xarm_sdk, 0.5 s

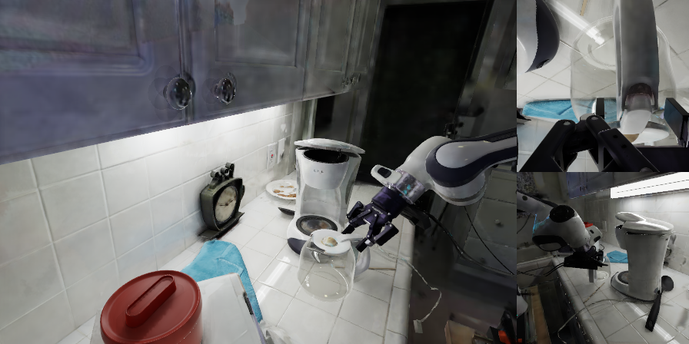R 425 -141 130, 48 48 -74, -69 72 2, 62. Camera 380 523 550, 41 -84 -36, -89 -46 4
arm.set_servo_cartesian([424.5, -140.6, 129.7, 178.7, 42.5, -137.0])
arm.set_gripper_position(592)

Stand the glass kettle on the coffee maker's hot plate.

arm.set_servo_cartesian([428.0, -139.5, 126.3, 180.0, 43.8, -136.6])
arm.set_gripper_position(594)
